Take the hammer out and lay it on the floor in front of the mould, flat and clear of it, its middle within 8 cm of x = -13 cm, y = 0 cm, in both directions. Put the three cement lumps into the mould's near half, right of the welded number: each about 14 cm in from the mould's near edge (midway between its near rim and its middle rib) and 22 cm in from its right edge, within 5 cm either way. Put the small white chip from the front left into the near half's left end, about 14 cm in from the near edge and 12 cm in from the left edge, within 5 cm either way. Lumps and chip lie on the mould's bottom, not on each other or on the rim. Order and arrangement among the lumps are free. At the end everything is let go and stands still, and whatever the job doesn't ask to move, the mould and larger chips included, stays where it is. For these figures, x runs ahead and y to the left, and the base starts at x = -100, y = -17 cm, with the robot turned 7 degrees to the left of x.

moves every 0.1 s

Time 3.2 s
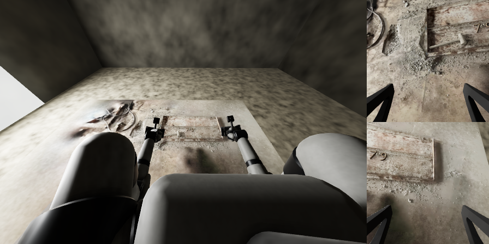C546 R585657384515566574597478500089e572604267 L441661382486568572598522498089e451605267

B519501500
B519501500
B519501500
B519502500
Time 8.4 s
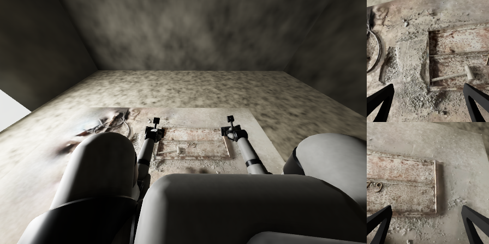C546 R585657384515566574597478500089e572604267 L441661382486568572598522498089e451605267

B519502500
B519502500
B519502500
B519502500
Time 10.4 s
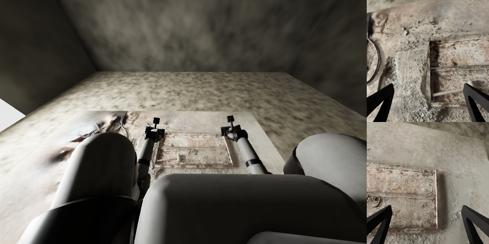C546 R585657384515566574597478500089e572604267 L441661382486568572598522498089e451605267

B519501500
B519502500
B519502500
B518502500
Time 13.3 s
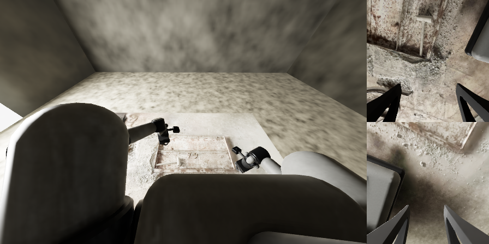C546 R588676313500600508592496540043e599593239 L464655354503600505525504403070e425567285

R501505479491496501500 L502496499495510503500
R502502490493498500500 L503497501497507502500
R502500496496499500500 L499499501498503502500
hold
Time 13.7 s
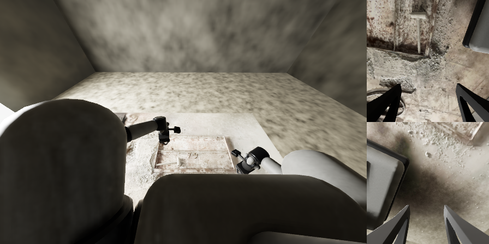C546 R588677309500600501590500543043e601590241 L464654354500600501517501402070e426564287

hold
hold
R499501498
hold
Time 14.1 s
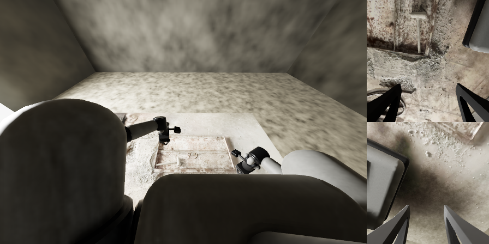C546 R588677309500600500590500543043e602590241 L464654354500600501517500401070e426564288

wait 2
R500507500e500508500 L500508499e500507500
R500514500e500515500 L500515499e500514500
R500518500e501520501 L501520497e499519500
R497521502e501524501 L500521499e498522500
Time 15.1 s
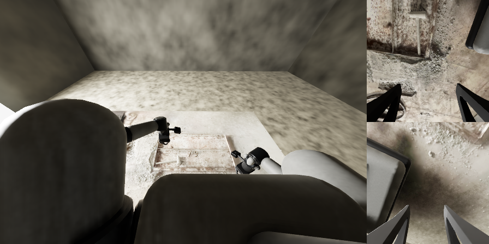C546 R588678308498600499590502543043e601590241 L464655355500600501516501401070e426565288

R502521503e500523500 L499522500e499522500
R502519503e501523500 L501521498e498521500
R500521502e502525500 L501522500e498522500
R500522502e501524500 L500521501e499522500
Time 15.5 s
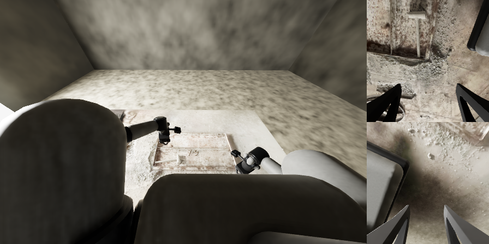C546 R588677309498600499590502544043e601590241 L464654355500600501516501401070e426564288

R503522501e500522501 L500522500e499522499
R502520501e501522500 L501521498e498521499
R499521502e501524500 L500521500e498522500
R500522502e500524500 L500521501e499522500
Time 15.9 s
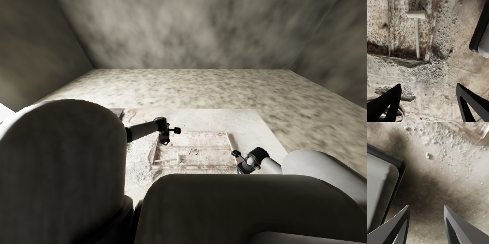C546 R589677309500600499590500543043e601590241 L464655354499600500516500401070e426565288

R501521501e502523500 L501521499e498521500
R498522501e502525500 L501522500e498522500
R500522502e501525500 L500521501e498522500
R503521502e500523500 L500522499e499522499
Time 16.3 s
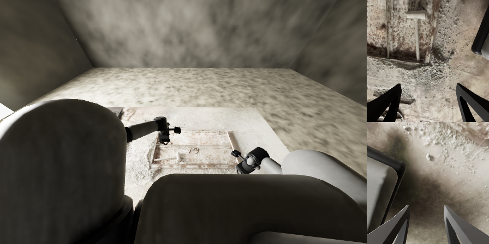C546 R589677309500600499590501543043e601590241 L464655354500600500516500401070e426565288

R502520502e501523501 L500522497e498521499
R498522501e502525501 L500521499e498522500
R499522501e501524500 L500521501e499522500
R503521502e500523500 L500522499e499522499
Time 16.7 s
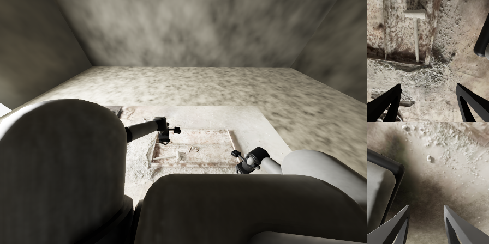C546 R589677309499600499590501543043e601590241 L464655354499600500516500401070e426565288

R503520502e501522500 L501521498e499521500
R500522501e502524500 L501522500e498522500
R499522501e500524500 L500521502e499522500
R501521501e501523500 L501521499e498521500
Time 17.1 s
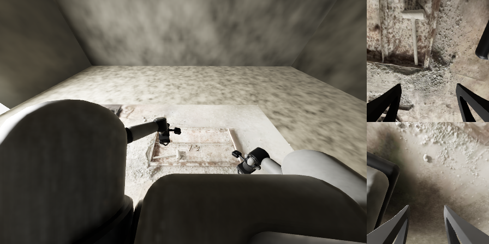C546 R589678308500600499590500543043e601590241 L464655354500600500516500401070e426565288

R498522501e502525500 L501521499e498522500
R499522502e501525500 L500521501e498522500
R503521503e500523501 L499522499e499522499
R502520501e501522501 L500521498e498521500
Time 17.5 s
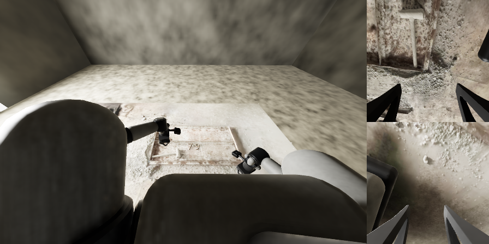C546 R589678308500600499590501543043e601590241 L464656354499600500516500401070e426565288

R498522501e502525500 L501522500e498522500
R500522502e500525500 L500521502e499522500
R504521502e500523500 L500522499e499522499
R502520501e501522501 L501521498e498521499
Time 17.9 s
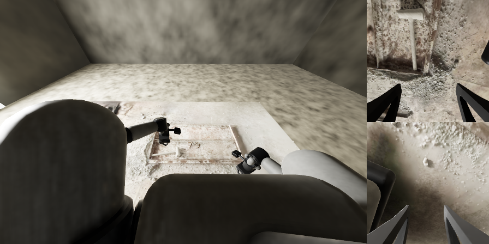C546 R589677309499600499590501543043e601590241 L464655354499600500516500401070e426565288

R499522501e502524501 L501522500e498522500
R501522502e500524500 L499521501e499522500
R502520502e501523500 L501520499e498521500
R498516502e502519500 L500515500e498516500
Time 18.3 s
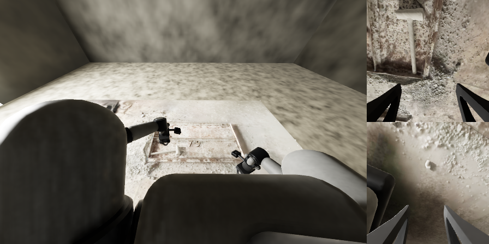C546 R588677308499600499590502543043e601589241 L464655354499600500516500401070e426564288

R499510502e501513501 L499509501e498510500
R502505502e500507500 L499505500e498505500
R502503502e501506500 L499503500e498504500
R502504501e501506500 L500503500e498504500
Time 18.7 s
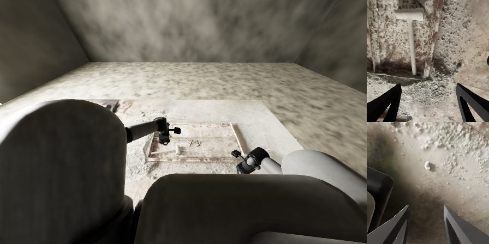C546 R589677309500600499590501544043e601590241 L464655354499600500516500401070e426565288

R501504501e502507500 L500504499e498505500
R500504502e502507501 L500504500e498505500
R498505501e502508500 L501503501e498505501
R500505502e501508500 L500503502e499505501
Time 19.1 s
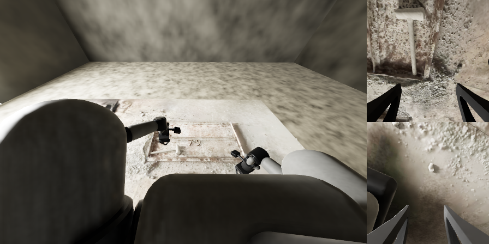C546 R587677309497600499590503543043e601590241 L464655355499600500516500401070e426565288

R504504501e500505500 L500504500e499504500
R502503501e500505500 L500503500e499504500
R502504501e501505500 L500503500e499504500
R502504501e501506501 L500504498e498504500
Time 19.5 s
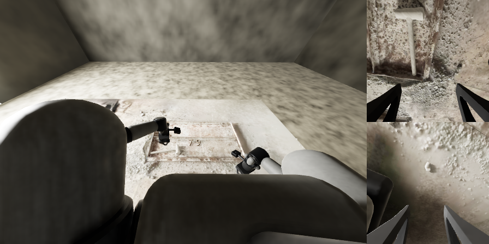C546 R589677309499600499590501543043e601590241 L464655354499600500516500401070e426565288

R502504501e502506500 L501504499e498505500
R500503501e502506500 L501503500e498504500
R499503501e502506500 L501502500e498503501
R498502502e502506500 Le498502501
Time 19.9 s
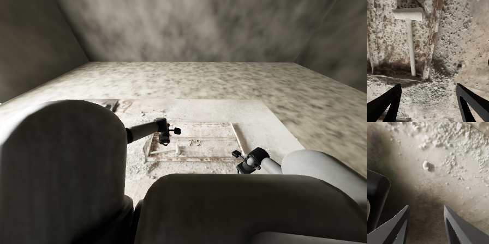C546 R590678309500600499590500543043e601590241 L464656354499600500516500401070e426566288

R498502501e502506501 Le498502501
R498502501e503505500 Le498502501
R500502502
R505500501
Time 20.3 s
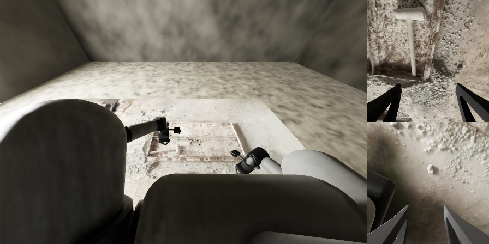C546 R587677309498600499590502543043e601590241 L464655355500600500516500401070e426564288

R503499500
R502499501
hold
hold
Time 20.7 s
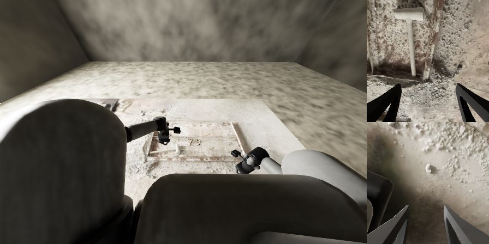C546 R588677309499600500590501543043e601590241 L464655354500600500517500401070e426565288

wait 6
R500507500e500508500 L500508500e500508500
R500515500e500515500 L500515500e500515500
R498520499e501521500 L501520498e499520500
R495522499e501524500 L501522500e499523501
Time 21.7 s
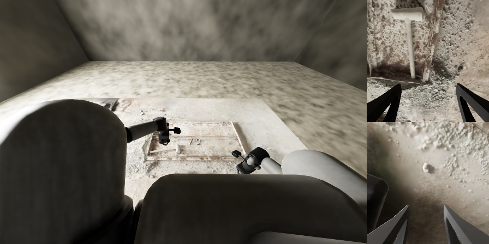C546 R590677309501600499590500543043e601590241 L464655354500600500516500401070e426565288

R496523500e500524500 L500522501e499523501
R497521500e502523500 L500522499e499522501
R495523500e502526500 L499522500e499523501
R496523501e501525500 L499522502e499523501
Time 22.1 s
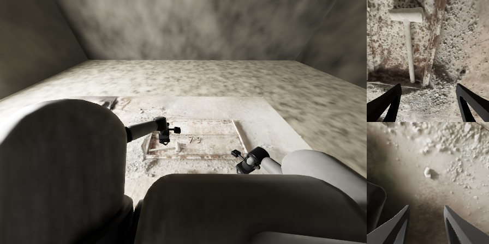C546 R588677309499600500590501543043e601590241 L464655354500600500516500401070e426564288

R499523500e500523500 L499523500e500522500
R498522499e501523500 L500522499e499522500
R495523499e502524500 L500522501e499523501
R496523500e500524500 L499523501e500523501
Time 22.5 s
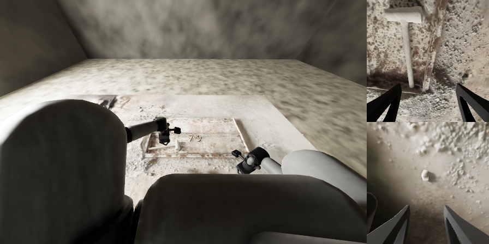C546 R589677309501600500590500543043e601590241 L464655354500600500516500401070e426565288

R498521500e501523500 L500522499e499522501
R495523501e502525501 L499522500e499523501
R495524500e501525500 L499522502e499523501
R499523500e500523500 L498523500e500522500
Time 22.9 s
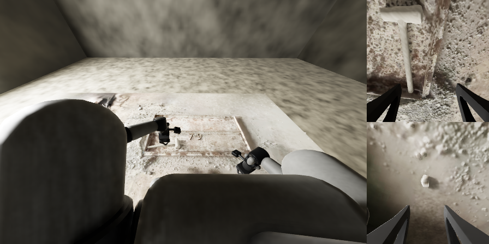C546 R590677309501600500590499543043e601590241 L464655354500600500516500401070e426565288

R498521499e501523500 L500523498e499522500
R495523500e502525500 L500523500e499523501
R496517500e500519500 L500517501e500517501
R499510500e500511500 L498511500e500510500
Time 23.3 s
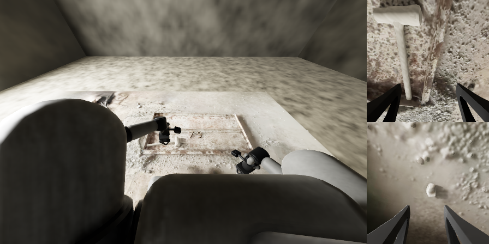C546 R588677309499600500590501543043e601590241 L465654354500600500516500401070e426564288

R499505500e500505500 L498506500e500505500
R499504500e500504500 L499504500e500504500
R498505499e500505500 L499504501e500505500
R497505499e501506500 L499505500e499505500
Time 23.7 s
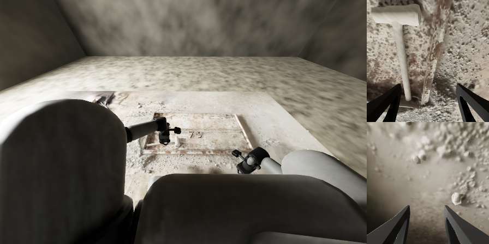C546 R590677309501600500590499543043e601590241 L465655354500600500516500401070e426565288

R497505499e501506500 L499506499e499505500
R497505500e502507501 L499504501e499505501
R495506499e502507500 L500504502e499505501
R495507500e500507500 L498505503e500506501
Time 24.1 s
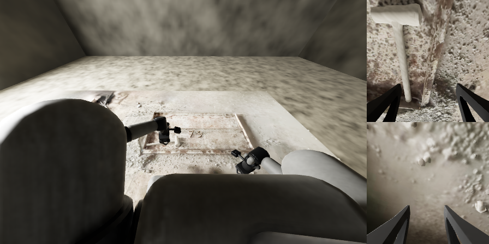C546 R588677309499600500590501543043e601590241 L465654354500600500516500401070e426564288

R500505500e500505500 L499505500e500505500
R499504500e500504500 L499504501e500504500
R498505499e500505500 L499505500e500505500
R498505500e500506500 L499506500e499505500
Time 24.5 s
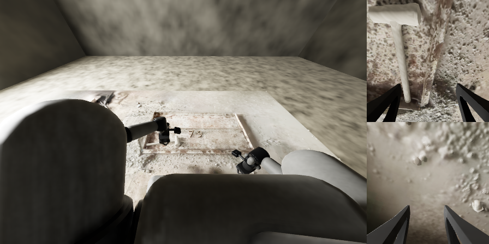C546 R590677309501600500590499543043e601590241 L465655354500600500516500401070e426565288

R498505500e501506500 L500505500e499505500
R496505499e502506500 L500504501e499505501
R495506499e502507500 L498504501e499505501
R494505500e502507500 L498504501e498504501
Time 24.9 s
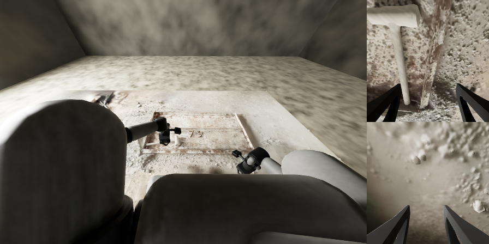C546 R589677309500600499590501543043e601590241 L465655354500600500516500401070e426564288

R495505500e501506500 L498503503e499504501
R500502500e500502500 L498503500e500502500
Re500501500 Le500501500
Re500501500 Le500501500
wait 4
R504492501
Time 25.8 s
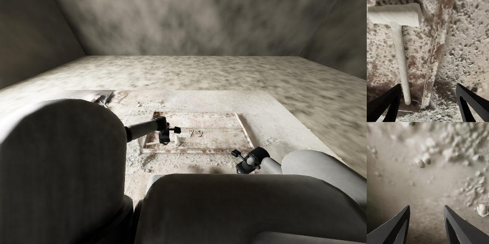C546 R588676309499600500590501543043e603589241 L464654354500600500516500401070e426564288

R509484502500499500500
R526486503499489500500
R539492502499480501500
R548502502499477499496
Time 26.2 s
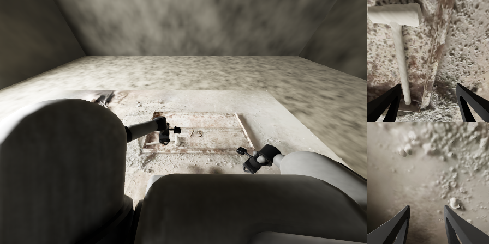C546 R600670312499600502580499559043e611578243 L464654354500600500516500401070e426564288

R545510501498478498500
R533515498497482499500
R523514500498485500500
R512512502500489501500
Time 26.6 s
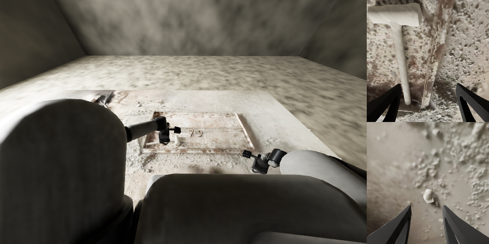C546 R613675313501600501563499577040e615570246 L464654354500600500516500401070e426564288

R507511500499493501500
R500508498499497501500
R499504498
R497503499
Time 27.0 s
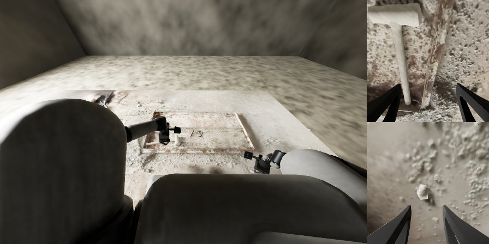C546 R615677313502600500560499580040e615570247 L464654354500600500516500401070e426564288

R497503499
R497503499
R497503499
R497502499
R498502499
R499501500
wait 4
R498508498499499501500
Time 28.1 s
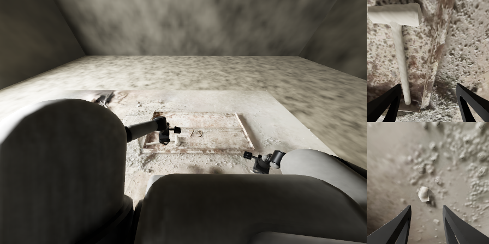C546 R614678313501600500559499580040e614571247 L464654354500600500516500401070e426564288

R495516497
R496518497
R498515501
R501510503
